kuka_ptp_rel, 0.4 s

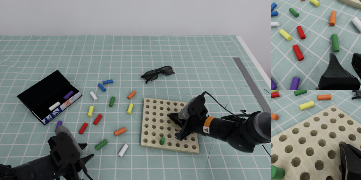R joints 16 109 -28 -37 -46 10, 332 -113 25, 58 60 -55, 72 -70 -1, 0. L joints -22 75 -5 39 -29 -6, 206 162 44, 54 -50 -68, -77 -61 -17, 30. Camera 25 32 554, 63 -2 -78, -2 -100 2

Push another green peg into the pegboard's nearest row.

R: PTP_REL {A1 -0.09, A2 0.00, A3 0.02, A4 -0.10, A5 -0.03, A6 0.01}
L: PTP_REL {A1 1.89, A2 10.05, A3 -2.90, A4 0.68, A5 -7.52, A6 -0.23}
L: GRIP(30.8)
